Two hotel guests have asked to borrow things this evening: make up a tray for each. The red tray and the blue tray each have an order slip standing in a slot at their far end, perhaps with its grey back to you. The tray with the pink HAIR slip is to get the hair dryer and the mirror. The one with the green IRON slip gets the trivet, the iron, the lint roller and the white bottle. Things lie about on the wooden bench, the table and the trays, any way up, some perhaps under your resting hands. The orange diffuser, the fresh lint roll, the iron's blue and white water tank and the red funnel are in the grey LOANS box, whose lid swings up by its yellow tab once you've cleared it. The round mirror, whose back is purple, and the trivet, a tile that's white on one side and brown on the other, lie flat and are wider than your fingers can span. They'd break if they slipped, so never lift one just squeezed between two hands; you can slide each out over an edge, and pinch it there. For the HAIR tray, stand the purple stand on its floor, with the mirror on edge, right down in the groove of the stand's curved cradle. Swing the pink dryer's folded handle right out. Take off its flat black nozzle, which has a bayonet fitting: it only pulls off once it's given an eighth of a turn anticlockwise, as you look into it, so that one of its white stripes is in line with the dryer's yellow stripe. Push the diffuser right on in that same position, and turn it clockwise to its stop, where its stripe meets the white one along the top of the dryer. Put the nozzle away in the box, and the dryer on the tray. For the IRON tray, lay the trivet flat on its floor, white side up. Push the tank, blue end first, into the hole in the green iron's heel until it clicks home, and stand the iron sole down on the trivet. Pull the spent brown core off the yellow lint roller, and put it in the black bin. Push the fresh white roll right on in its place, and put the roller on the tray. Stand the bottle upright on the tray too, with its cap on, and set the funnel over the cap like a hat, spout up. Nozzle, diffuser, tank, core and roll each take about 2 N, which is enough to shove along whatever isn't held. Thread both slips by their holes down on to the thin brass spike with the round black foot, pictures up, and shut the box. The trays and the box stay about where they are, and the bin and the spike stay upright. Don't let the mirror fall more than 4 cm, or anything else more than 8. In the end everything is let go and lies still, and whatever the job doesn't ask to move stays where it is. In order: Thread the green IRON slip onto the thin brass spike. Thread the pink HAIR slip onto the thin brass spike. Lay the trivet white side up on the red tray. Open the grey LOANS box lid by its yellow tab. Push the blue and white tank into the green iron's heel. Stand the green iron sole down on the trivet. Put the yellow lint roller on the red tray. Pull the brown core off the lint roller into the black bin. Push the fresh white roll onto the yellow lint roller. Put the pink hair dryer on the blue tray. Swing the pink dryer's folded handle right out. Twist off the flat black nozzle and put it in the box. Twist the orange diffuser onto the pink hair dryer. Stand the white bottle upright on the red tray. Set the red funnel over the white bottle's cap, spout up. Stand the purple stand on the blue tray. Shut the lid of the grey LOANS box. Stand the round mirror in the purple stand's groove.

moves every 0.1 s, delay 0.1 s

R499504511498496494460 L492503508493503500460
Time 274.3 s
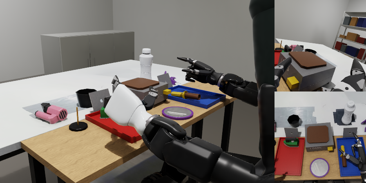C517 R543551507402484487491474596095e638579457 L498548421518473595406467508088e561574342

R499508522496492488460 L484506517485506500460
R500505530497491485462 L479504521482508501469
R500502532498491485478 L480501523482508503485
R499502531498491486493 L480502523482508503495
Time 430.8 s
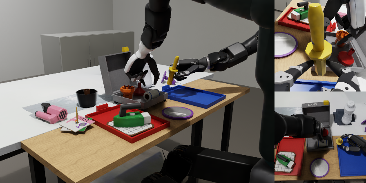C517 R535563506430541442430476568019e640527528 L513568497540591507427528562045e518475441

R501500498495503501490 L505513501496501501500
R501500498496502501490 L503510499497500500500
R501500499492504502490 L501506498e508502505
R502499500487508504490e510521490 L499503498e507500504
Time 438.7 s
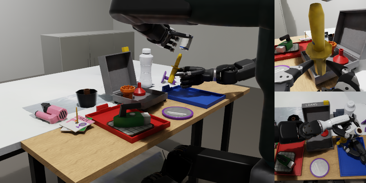C517 R536561508410505457457505590019e648546517 L550525512594511531468501595036e495497422

hold
hold
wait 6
L497502500
L495505500
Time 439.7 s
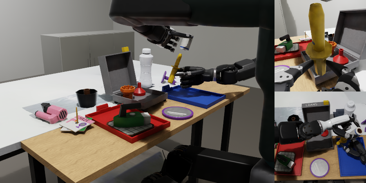C517 R536561508410505457457505590019e648546517 L550525512594511531469501595036e494498422

L495505500501500501490
L496506500e498515496
L496506499e498517495
L495507500
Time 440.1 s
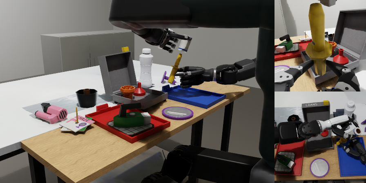C517 R536561508410505457457505590019e648546517 L549526512594512530469499595036e494500421

L497505500
hold
hold
hold
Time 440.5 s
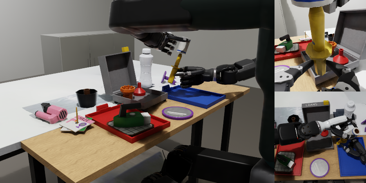C517 R536561508410505457457505590019e648546517 L547528512594512531469500595036e494503420

L499502499
L498505499
L498505499
L498505499
L498506499e499515496
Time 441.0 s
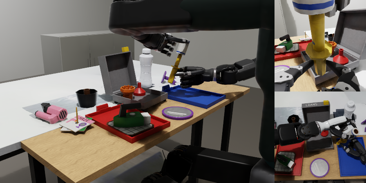C517 R536561508410505457457505590019e648546517 L547529512594512531468500595036e494504420

L499505499e499515496
L498507499
L497509499
L498508499
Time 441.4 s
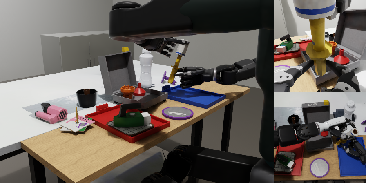C517 R536561507410505457457505590019e648546517 L546530511594511531469499595036e493508419

L498508499
L497509499e501513497
L497509499e501513497
L496510500
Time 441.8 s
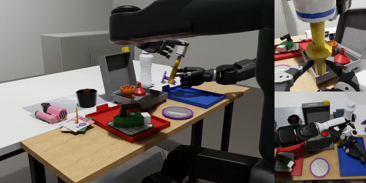C517 R536562507410506457457505590019e648546517 L546532511595511530470498595036e493510418

L496511499
L499507499
L499504500
hold
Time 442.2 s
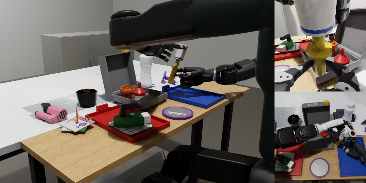C517 R536562507410505457457505590019e648546517 L545535511594511531469500595036e493513417

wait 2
L499504500
L498507500
L498507499
L497507499
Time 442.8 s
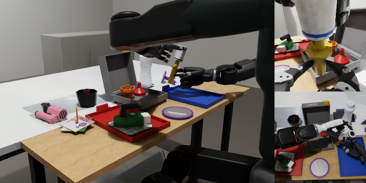C517 R536562507410505457457505590019e648546517 L544536510594511531469500595036e493514417

L497507499
L498506499e502513497
L498507499e502514496
L497507500
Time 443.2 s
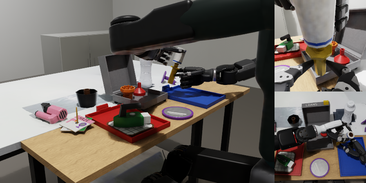C517 R536562507410505457457505590019e648546516 L543538510594512531469499595036e494516416

L497507500
L497507500
L497507499
L497506500
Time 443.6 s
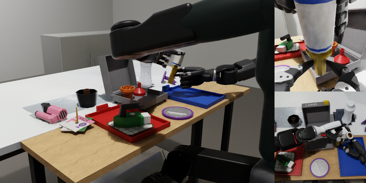C517 R536562507410505457457505590019e648546516 L542541510594512531469500595036e494519416

L497506500e502512497
L497507500e503514496
L497507499
L497509499
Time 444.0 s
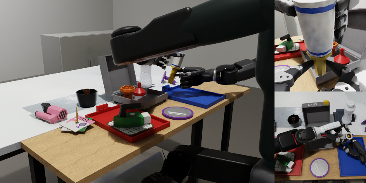C517 R536562507410505457457505590019e648546516 L542542509595511531469499595036e495522415

L497510499
L497510499
L497508499
L497507500e502506498
